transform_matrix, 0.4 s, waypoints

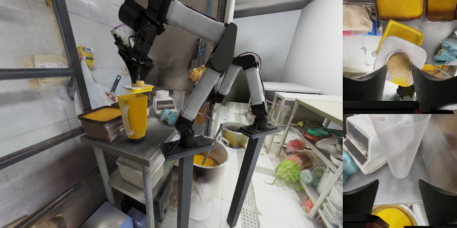R 402 20 663, 73 66 -16, 67 -74 -1, 85. L 116 409 883, 38 41 -83, 73 -68 0, 51. Camera -411 456 929, 88 -32 -36, -34 -94 0
right matrix: 0.122 0.670 0.732 0.402 0.104 -0.742 0.662 0.020 0.987 -0.005 -0.160 0.663; gripper: 0.085
left matrix: 0.567 0.729 0.384 0.116 0.601 -0.685 0.412 0.409 0.564 -0.003 -0.826 0.883; gripper: 0.051

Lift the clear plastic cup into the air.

right matrix: 0.134 0.614 0.778 0.426 0.094 -0.789 0.607 0.040 0.987 -0.008 -0.163 0.659; gripper: 0.086
left matrix: 0.561 0.733 0.385 0.132 0.606 -0.680 0.411 0.426 0.563 0.003 -0.826 0.876; gripper: 0.011
